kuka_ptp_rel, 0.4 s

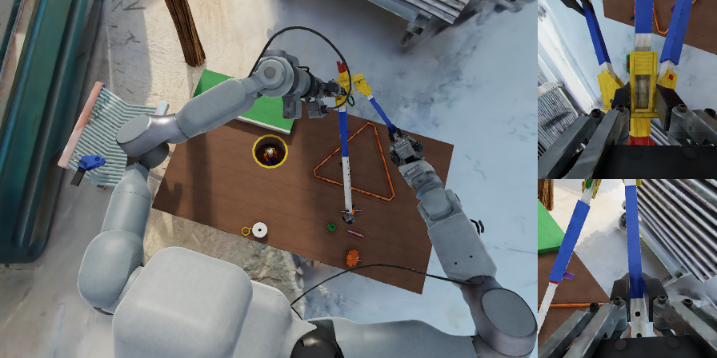R joints -137 -24 67 88 59 20 -2, 636 -308 439, 78 48 -40, 62 -60 50, 14. L joints -8 -74 31 -74 38 -27 57, 659 -130 512, 40 -59 -71, -2 76 -64, 22. Camera 115 -83 1541, 23 7 -97, 30 -95 0

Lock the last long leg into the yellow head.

R: PTP_REL {A1 -1.06, A2 0.10, A3 -0.12, A4 0.56, A5 0.25, A6 0.86, A7 1.83}
R: GRIP(0.0)
L: PTP_REL {A1 0.04, A2 -0.02, A3 0.06, A4 -0.03, A5 0.05, A6 -0.06, A7 0.18}
L: GRIP(0.0)
